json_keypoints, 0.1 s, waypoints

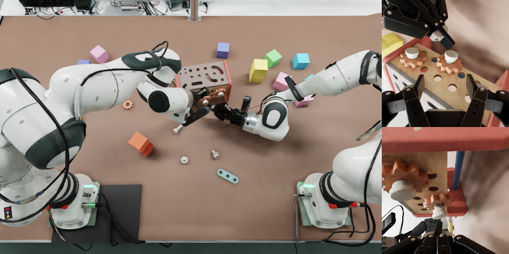R 365 -55 81, 41 91 -9, -15 -4 -99, 0. L 387 -14 136, 46 -40 -79, -27 79 -55, 67. Camera -87 27 1040, 35 0 -94, 0 -100 0
{"right": {"points": [315.9, -164.1, 92.2, 366.7, -54.9, 90.9, 363.7, -55.7, 70.8]}, "left": {"points": [332.1, 34.6, 230.9, 375.0, 20.7, 111.4, 398.8, -48.0, 159.8]}}

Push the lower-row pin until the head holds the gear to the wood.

{"right": {"points": [320.8, -158.1, 90.5, 371.7, -49.0, 88.5, 368.6, -49.7, 68.8]}, "left": {"points": [332.7, 35.0, 230.2, 375.2, 20.6, 110.7, 398.3, -47.9, 158.7]}}
